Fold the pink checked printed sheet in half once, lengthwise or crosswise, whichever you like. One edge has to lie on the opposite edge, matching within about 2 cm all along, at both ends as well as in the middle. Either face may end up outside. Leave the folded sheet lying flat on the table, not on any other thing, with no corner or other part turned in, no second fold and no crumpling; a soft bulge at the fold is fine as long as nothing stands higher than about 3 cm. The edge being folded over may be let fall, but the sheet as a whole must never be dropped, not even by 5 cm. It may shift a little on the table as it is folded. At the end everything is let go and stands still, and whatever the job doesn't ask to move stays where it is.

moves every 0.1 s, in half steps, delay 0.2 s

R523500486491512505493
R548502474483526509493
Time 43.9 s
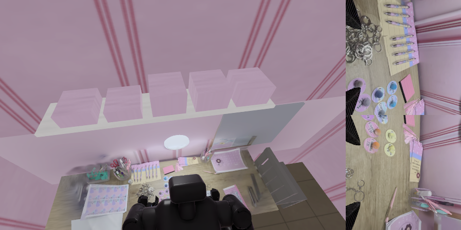C548 R562844348484561578598501520095e590751231 L448845339505560580600499494095e442753218

R582502457475542514482e512470477
R599502447468550517485e520466480
R608506439466550517478
R609506444466552517484
R611510444466554517478e508494499
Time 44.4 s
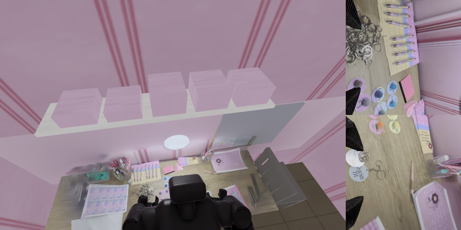C548 R579845339498575566598514486077e591747227 L448845339505560580600499494095e442753218

R613508450468554517484e525500510
R615516448467552515478
R615520450467554515484
R609526453468556517482e539522540
R608532455468556517488e556516549
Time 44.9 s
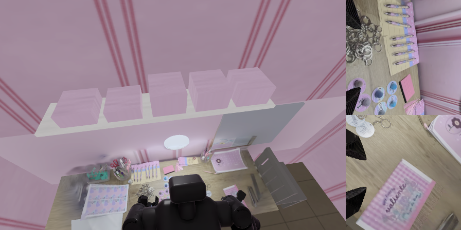C548 R603849324508592539579518441050e592747227 L448845339505560580600499494095e442753218

R604540457469548515493
R591542466473544514500
R566538476479536512500
R547532486485528509500
R526518496492514503500
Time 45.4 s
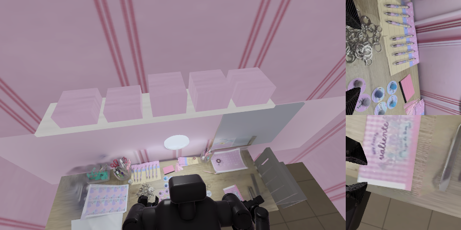C548 R628859310503600505537504407032e601753240 L448845339505560580600499494095e442753218

R512504505e513498511
R501498506e510494501
R502500498
hold
hold
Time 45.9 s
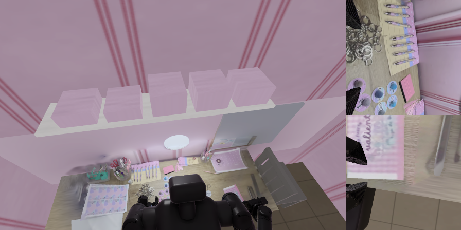C548 R633862309500600499529499404032e605755245 L448845339505560580600499494095e442753218

hold
R504504498
R506508497
R509510495
R506510497
R506510497
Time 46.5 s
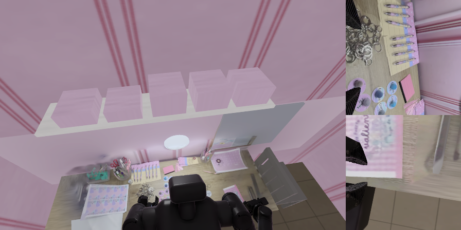C548 R634863308500600499529499404032e605755246 L448845339505560580600499494095e442753218

R504512498
R504512498502500502500
R502508500
R502508498
R500512502
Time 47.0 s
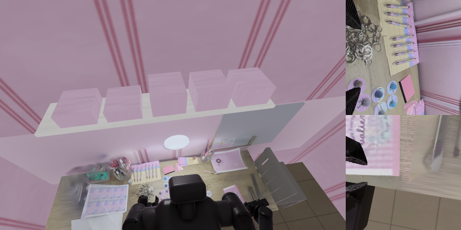C548 R635866307499600500528500404032e606755247 L448845339505560580600499494095e442753218

R500510502
R500508504
R500508504
R500508502
R502508502
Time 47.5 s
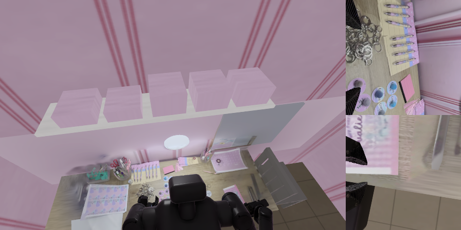C548 R635868307499600500528500404032e607755248 L448845339505560580600499494095e442753218

R502508502
R500500500
hold
hold
hold
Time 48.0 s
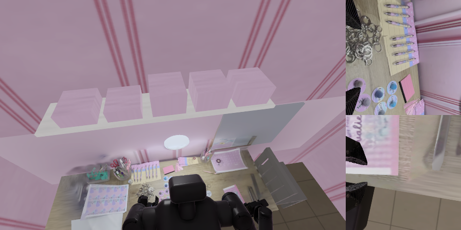C548 R635869307499600500529500404032e607755248 L448845339505560580600499494095e442753218

R498494498500500500491
R500488498500500500491
R500492498500500502469
R498498500500500502473
R498500500500500500483
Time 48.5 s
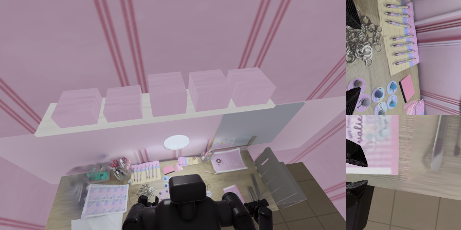C548 R635868307499600500529501404021e607755247 L448845339505560580600499494095e442753218

R500498502500500500492
R500498500500500500492
R500500500500500500492
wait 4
R498478504
R497456508
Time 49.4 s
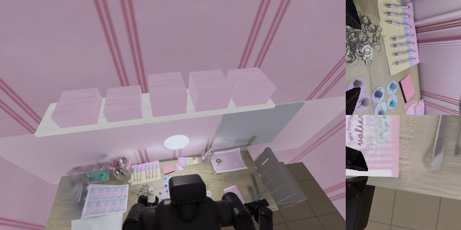C548 R635868307499600500529501404008e607755247 L448845339505560580600499494095e442753218

R494434522
R491424533
R485426551
R485434561
R479448578
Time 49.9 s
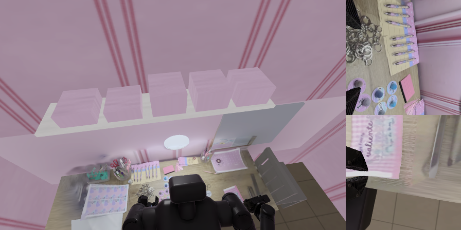C548 R633854312499600499529500404008e607754245 L448845339505560580600499494095e442753218

R478458588
R473476596e530506551
R473488598e537502560
R476508592500496498492
R476524590
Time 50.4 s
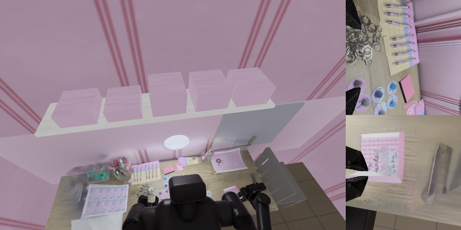C548 R628844331499600500527500404008e609757254 L448845339505560580600499494095e442753218

R476542584
R477552578e509512577
R482556563e510506569
R490556549
R493546534
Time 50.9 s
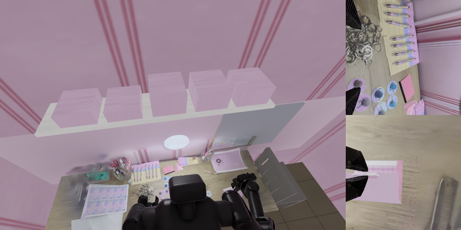C548 R622854350499600500529500404008e612761271 L448845339505560580600499494095e442753218

R494536526
R497520512
R495506506
hold
hold
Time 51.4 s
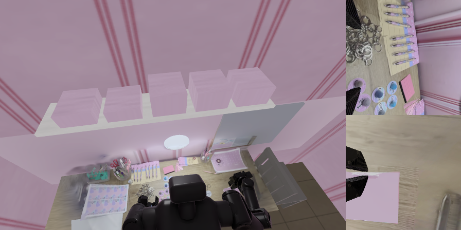C548 R621863356500600500529500404008e611762280 L448845339505560580600499494095e442753218

hold
hold
hold
R498500500500500500518
R500500500500500500518
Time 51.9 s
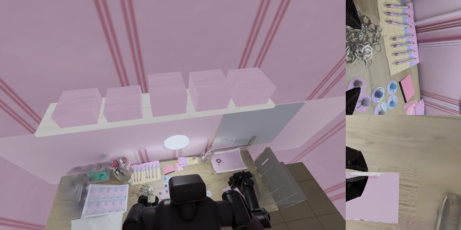C548 R621863356500600500529500404008e611762280 L448845339505560580600499494095e442753218

R500500500500500500516
R500500500500500500507
hold
hold
hold
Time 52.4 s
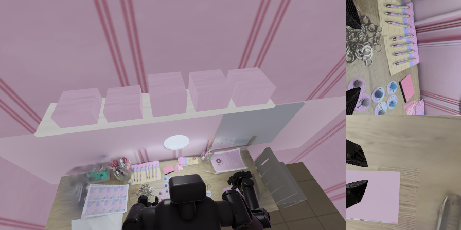C548 R620863356499600500529500404025e611762280 L448845339505560580600499494095e442753218

hold
R500482498502500500524
R500464496504502500524
R502444478508502501540
R503432462510502503530
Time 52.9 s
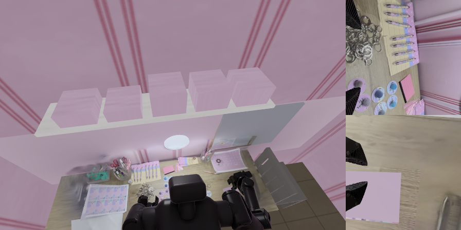C548 R620861356499600501529501404037e611762278 L448845339505560580600499494095e442753218

R503436444508502503540
R504442438506502501529
R503462444504500500519e514464431
R504478456502500500508e516466451
R506490472
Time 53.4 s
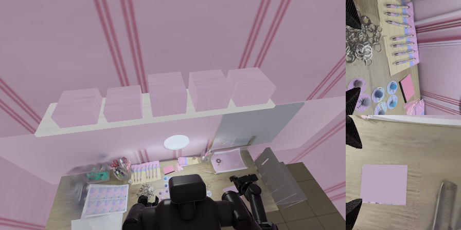C548 R620845348497600509528510404089e613757262 L448845339505560580600499494095e442753218

R503496488
hold
hold
hold
hold
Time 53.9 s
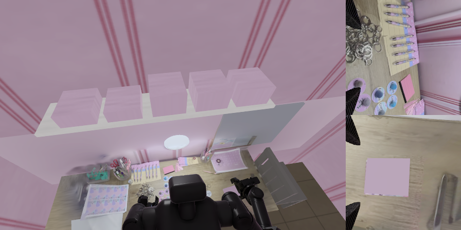C548 R620843343497600509528510405095e614754256 L448845339505560580600499494095e442753218

hold
hold
hold
hold
hold
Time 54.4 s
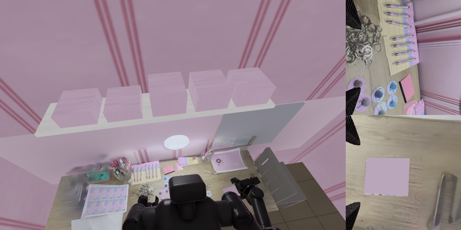C548 R620843343497600510528510405095e614754256 L448845339505560580600499494095e442753218

hold
hold
hold
hold
hold
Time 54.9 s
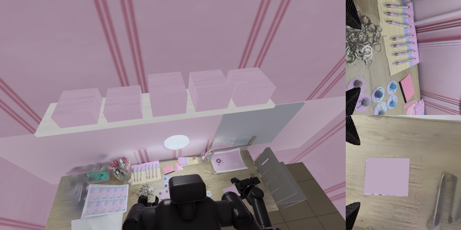C548 R620843343497600510528510405095e614754256 L448845339505560580600499494095e442753218

done
